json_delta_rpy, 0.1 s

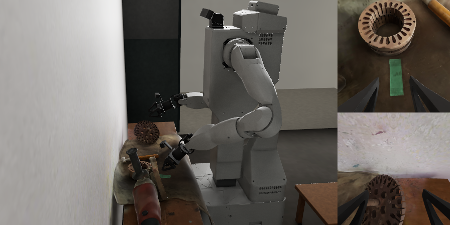R 446 -241 174, 92 1 -38, 1 -100 -1, 89. L 399 261 56, 61 -21 -76, -39 -92 -5, 52. Camera 547 1797 919, -10 -93 -34, -99 11 0

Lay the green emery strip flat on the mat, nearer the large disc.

{"left": {"position": {"x": 0.6, "y": -2.3, "z": -7.1}, "rotation": {"roll": -0.4, "pitch": 0.1, "yaw": 0.5}, "grip": 0.58}}
